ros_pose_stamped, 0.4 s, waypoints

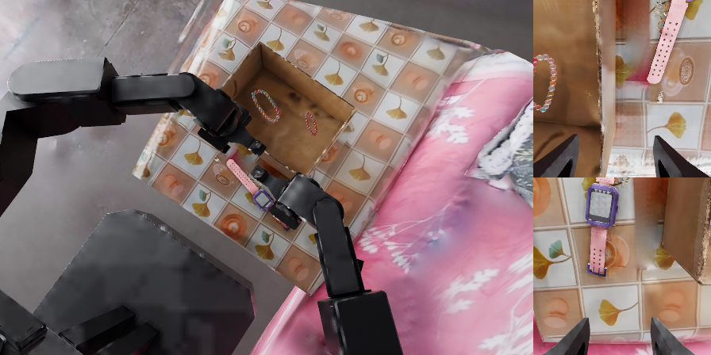R 452 -211 165, 5 4 -100, 100 -5 4, 42. L 511 -6 171, 11 -6 -99, -99 7 -11, 52. Camera 344 -215 947, 16 11 -98, 55 -84 -1
right_pose: {position: {x: 0.4521, y: -0.2107, z: 0.1653}, orientation: {x: 0.726, y: 0.687, z: 0.029, w: 0.003}}
right_gripper: {position: 0.0420}
left_pose: {position: {x: 0.5113, y: -0.0058, z: 0.1712}, orientation: {x: -0.678, y: 0.733, z: -0.059, w: 0.018}}
left_gripper: {position: 0.0522}

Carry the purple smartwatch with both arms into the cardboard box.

right_pose: {position: {x: 0.4233, y: -0.2001, z: 0.0796}, orientation: {x: 0.696, y: 0.718, z: -0.001, w: -0.005}}
right_gripper: {position: 0.0466}
left_pose: {position: {x: 0.4691, y: -0.0289, z: 0.1138}, orientation: {x: -0.716, y: 0.698, z: -0.019, w: -0.011}}
left_gripper: {position: 0.0482}
